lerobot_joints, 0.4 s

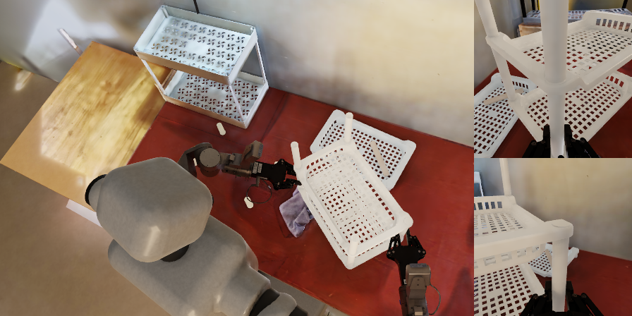R joints -49 42 28 -104 46 -18 41, 358 -348 157, 83 55 -9, 55 -83 0, 17. L joints 2 33 32 -120 -19 22 -27, 351 -43 157, 38 -89 -26, -92 -40 0, 17. Camera 0 -347 1240, 25 41 -88, 57 -80 -20
{"right_j1.pos": -48.7, "right_j2.pos": 41.9, "right_j3.pos": 27.9, "right_j4.pos": -103.9, "right_j5.pos": 45.6, "right_j6.pos": -18.3, "right_j7.pos": 41.2, "right_grip.pos": 24, "left_j1.pos": 2.0, "left_j2.pos": 33.4, "left_j3.pos": 31.6, "left_j4.pos": -120.1, "left_j5.pos": -19.1, "left_j6.pos": 21.7, "left_j7.pos": -27.3, "left_grip.pos": 25}

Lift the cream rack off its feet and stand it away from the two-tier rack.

{"right_j1.pos": -49.5, "right_j2.pos": 41.5, "right_j3.pos": 30.5, "right_j4.pos": -100.8, "right_j5.pos": 47.4, "right_j6.pos": -19.4, "right_j7.pos": 43.7, "right_grip.pos": 0, "left_j1.pos": -1.2, "left_j2.pos": 29.6, "left_j3.pos": 35.3, "left_j4.pos": -117.4, "left_j5.pos": -16.9, "left_j6.pos": 22.7, "left_j7.pos": -27.2, "left_grip.pos": 0}
